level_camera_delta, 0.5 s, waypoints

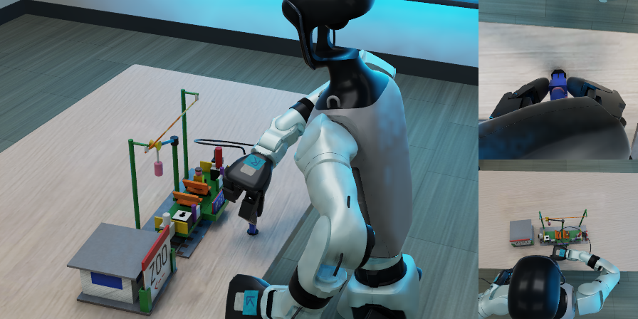R 31 815 1193, 1 100 0, -34 0 -94, 21, tips -11 68 125, -10 96 123, -47 42 56. L 51 802 938, 40 57 72, -88 0 48, 0, tips 8 77 122, 7 83 124, 46 40 54. Camera 861, 0 50 87, 100 0 0

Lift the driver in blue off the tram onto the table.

R501512499499500500479t500500500 L500500500500500500500t500501500m500500500
